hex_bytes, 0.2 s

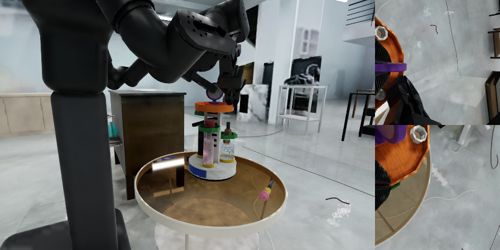R 182 72 762, 24 78 57, 92 0 -38, 3. L 104 19 790, 84 53 9, 11 1 -99, 10. Camera 377, 0 21 98, 100 -1 0

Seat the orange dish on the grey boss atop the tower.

8327F98278747F974AFFF8008008008007F8802FFF
